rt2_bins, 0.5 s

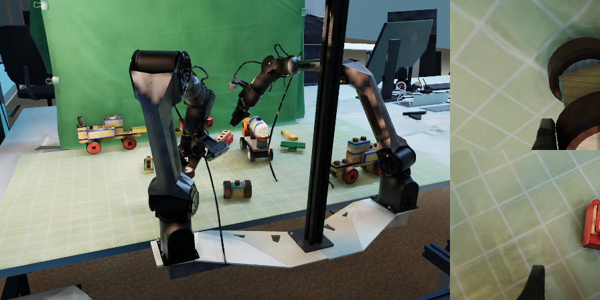R 469 -18 140, 28 50 -82, 90 -43 4, 72. L 212 226 79, 19 16 -97, -64 77 1, 51. Camera -689 424 499, 88 -31 -36, -33 -94 0

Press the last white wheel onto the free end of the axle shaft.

0 114 83 162 127 141 83 72 127 129 122 128 128 128 153
